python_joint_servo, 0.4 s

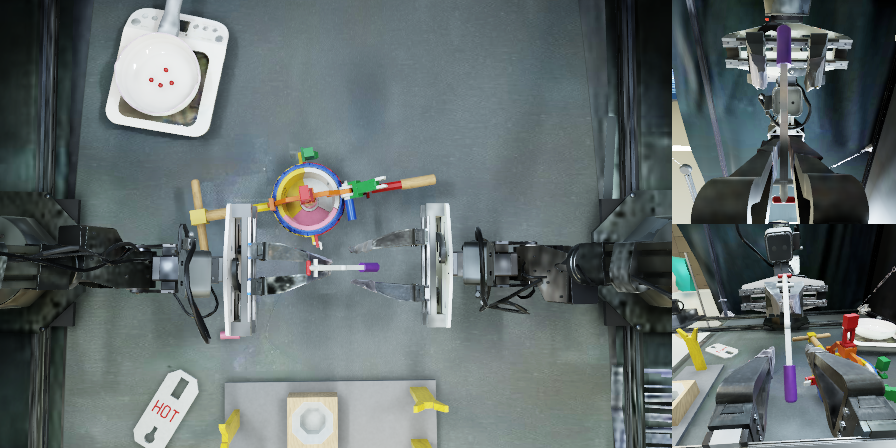R joints 0 16 57 1 -81 0, -6 -23 148, 0 99 12, 100 1 -1, 30. L joints -2 7 56 -3 -71 2, -7 21 187, 0 -99 12, 100 0 0, 5. Camera 0 7 849, 7 0 -100, 0 -100 0
right.servo_j([-0.001, 0.278, 0.992, 0.010, -1.422, 0.001])
right.gripper.move(0.030)
left.servo_j([-0.041, 0.121, 0.976, -0.058, -1.237, 0.037])
left.gripper.move(0.005)

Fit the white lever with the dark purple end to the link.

right.servo_j([-0.002, 0.280, 0.985, 0.009, -1.423, 0.002])
left.gripper.move(0.000)
